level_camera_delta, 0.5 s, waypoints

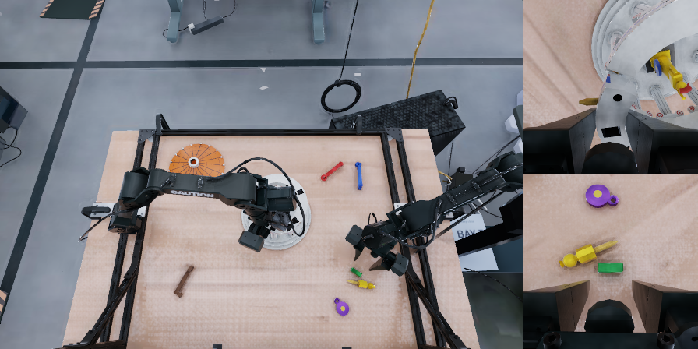R 287 990 143, -31 86 -40, -81 -1 59, 46. L -1 886 231, 23 97 -11, 44 0 90, 28. Camera 1040, -2 91 41, 100 2 0

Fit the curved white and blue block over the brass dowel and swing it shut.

R500500500500500500501 L501519500502501500472
